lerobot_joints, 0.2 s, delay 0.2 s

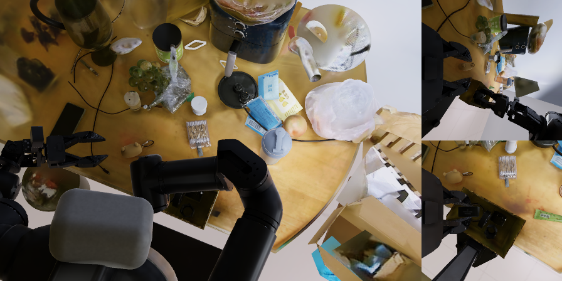R joints -87 -5 112 -114 126 -72 -16, 263 27 72, 0 1 -100, -87 -49 -1, 32. L joints 36 25 21 -114 17 9 -62, 305 233 127, 50 -78 -37, -80 -58 14, 49. Camera 131 -184 1410, 24 9 -97, 37 -93 0
{"right_j1.pos": -86.5, "right_j2.pos": -5.0, "right_j3.pos": 112.2, "right_j4.pos": -114.4, "right_j5.pos": 126.2, "right_j6.pos": -72.2, "right_j7.pos": -15.7, "right_grip.pos": 34, "left_j1.pos": 35.8, "left_j2.pos": 25.0, "left_j3.pos": 20.9, "left_j4.pos": -114.4, "left_j5.pos": 16.7, "left_j6.pos": 9.0, "left_j7.pos": -61.9, "left_grip.pos": 53}

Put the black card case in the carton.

{"right_j1.pos": -83.5, "right_j2.pos": -3.7, "right_j3.pos": 115.8, "right_j4.pos": -110.3, "right_j5.pos": 129.0, "right_j6.pos": -69.4, "right_j7.pos": -15.2, "right_grip.pos": 0, "left_j1.pos": 35.8, "left_j2.pos": 25.0, "left_j3.pos": 20.9, "left_j4.pos": -114.4, "left_j5.pos": 16.7, "left_j6.pos": 9.0, "left_j7.pos": -61.9, "left_grip.pos": 54}
